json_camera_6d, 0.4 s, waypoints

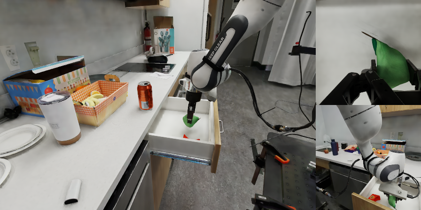R 167 73 819, -1 87 50, -30 47 -83, 47. Camera 546, -4 -88 -46
{"arm": {"position": [0.167, 0.073, 0.819], "rotation": [0.955, 0.158, -0.251, -0.296, 0.470, -0.832], "gripper": 0.047}}

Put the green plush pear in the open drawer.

{"arm": {"position": [0.171, 0.088, 0.826], "rotation": [0.949, 0.168, -0.268, -0.316, 0.485, -0.815], "gripper": 0.007}}
